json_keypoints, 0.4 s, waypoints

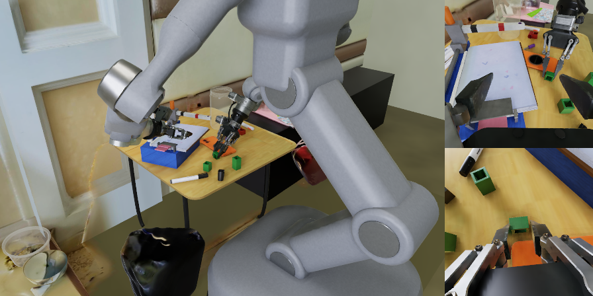R 323 -22 15, 7 64 -77, 99 -10 0, 28. L 374 104 140, 21 -88 -42, -97 -23 0, 88. Camera -568 827 713, 62 -62 -48, -70 -71 0
{"right": {"points": [314.6, -98.2, 106.5, 298.9, -19.0, 14.5, 346.8, -24.1, 14.6]}, "left": {"points": [349.2, 209.6, 190.6, 321.7, 91.2, 140.1, 426.8, 116.3, 139.9]}}

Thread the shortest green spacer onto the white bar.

{"right": {"points": [312.5, -102.4, 117.7, 310.7, -24.7, 25.8, 330.6, -26.7, 25.8]}, "left": {"points": [348.9, 209.5, 190.5, 321.5, 91.1, 139.9, 426.7, 116.2, 139.7]}}
